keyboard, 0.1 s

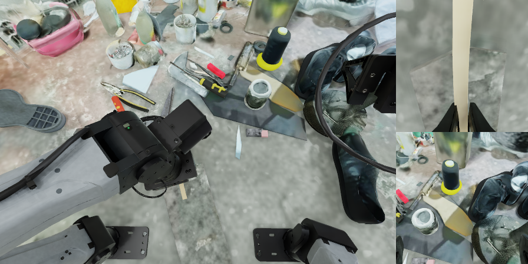R 284 239 214, 3 52 85, 100 -2 -2, 98. L -50 458 97, 13 99 7, 96 -14 25, 12. Camera 551, -1 92 40, 100 1 0

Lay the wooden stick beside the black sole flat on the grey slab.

L> d15 f3 s19 e1 x5
